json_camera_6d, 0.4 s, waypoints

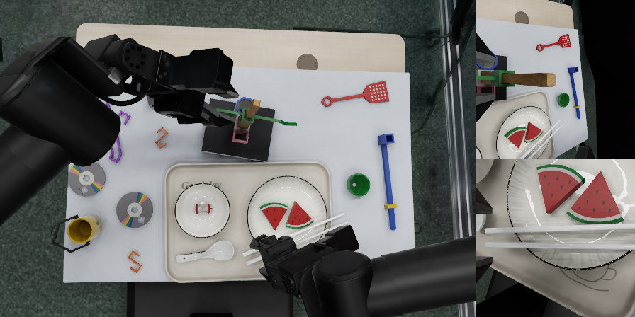R 49 203 778, -32 14 94, 35 94 -2, 46. L -20 -85 617, 63 16 76, -15 99 -8, 34. Camera 867, 8 -6 -100
{"right": {"position": [0.049, 0.203, 0.778], "rotation": [0.879, -0.319, 0.354, 0.350, 0.937, -0.024], "gripper": 0.046}, "left": {"position": [-0.020, -0.085, 0.617], "rotation": [0.763, 0.066, -0.643, -0.150, 0.986, -0.077], "gripper": 0.034}}

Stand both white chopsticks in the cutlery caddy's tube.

{"right": {"position": [0.037, 0.210, 0.814], "rotation": [0.878, -0.323, 0.353, 0.354, 0.935, -0.025], "gripper": 0.047}, "left": {"position": [-0.020, -0.085, 0.617], "rotation": [0.763, 0.064, -0.643, -0.150, 0.985, -0.080], "gripper": 0.034}}
